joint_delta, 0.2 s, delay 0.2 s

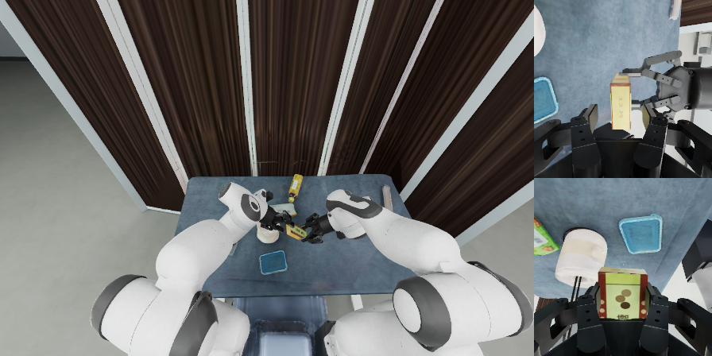R joints 18 -18 -11 -157 57 128 9, 362 -72 208, -2 71 -70, -100 -2 0, 45. L joints -17 -25 0 -155 -58 128 -24, 355 8 272, 0 -70 -72, 0 -72 70, 51. Camera -128 72 1120, 67 2 -75, 4 -100 0

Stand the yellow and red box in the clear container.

R500502500502500500500460 L483524486495454542522501
